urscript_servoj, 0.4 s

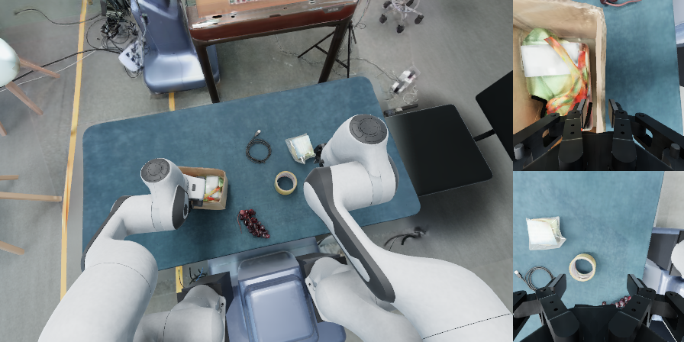R joints 1 -41 0 -155 0 117 41, 337 -246 293, 4 0 -100, -100 -8 -4, 79. L joints -4 -14 -2 -158 0 141 53, 372 208 146, -4 1 -100, -97 25 4, 30. Camera 160 0 1022, 30 -6 -95, -20 -98 0
servoj([0.0157, -0.7088, 0.0025, -2.7106, -0.0040, 2.0390, 0.7195]) # right
rq_move(18) # right
servoj([-0.0758, -0.2511, -0.0411, -2.7537, -0.0063, 2.4605, 0.9266]) # left
rq_move(166) # left

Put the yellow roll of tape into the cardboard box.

servoj([0.0792, -0.5573, -0.0245, -2.7756, -0.0142, 2.2339, 0.5243]) # right
rq_move(54) # right
servoj([-0.0746, -0.3439, -0.0367, -2.7081, -0.0087, 2.3200, 0.9253]) # left
rq_move(121) # left
